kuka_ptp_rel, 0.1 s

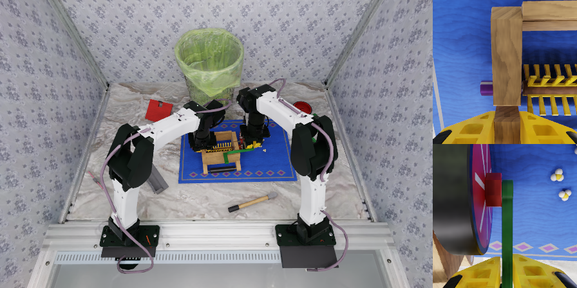R joints 25 119 99 -80 -5 21, 318 -138 96, -19 0 -98, 7 -100 -1, 8. L joints -40 117 94 -63 -3 -45, 317 54 76, 7 1 -100, 10 -99 0, 16. Camera -112 -2 853, 50 0 -87, 0 -100 -1

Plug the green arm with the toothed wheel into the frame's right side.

R: PTP_REL {A1 -0.03, A2 0.03, A3 0.02, A4 -0.01, A5 0.03, A6 -0.06}
R: GRIP(0.0)
L: GRIP(0.0)
